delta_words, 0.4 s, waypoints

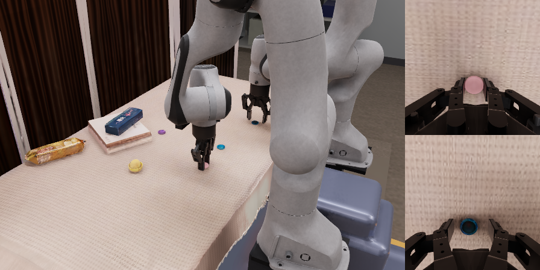R 224 690 1327, 0 100 1, 89 1 -46, 52. L 10 696 1016, 1 100 -1, 45 0 89, 29. Camera 715, 0 50 86, 100 -1 0

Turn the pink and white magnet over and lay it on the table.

R left 5 down 5 near 3 tipnear 1 open 1 L up 3 near 1 tipaway 0 close 29
